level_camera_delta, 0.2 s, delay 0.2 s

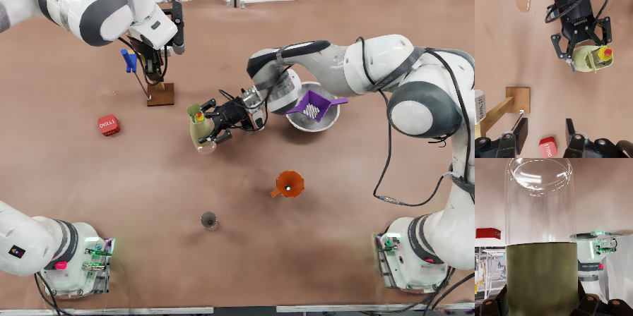R -136 919 413, -89 23 -40, 41 0 -91, 69. L -215 713 499, 0 100 1, 10 1 -99, 45. Camera 1055, -1 94 33, 100 1 0

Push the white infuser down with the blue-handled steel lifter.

R500500500500500500460 L470495520499457500499
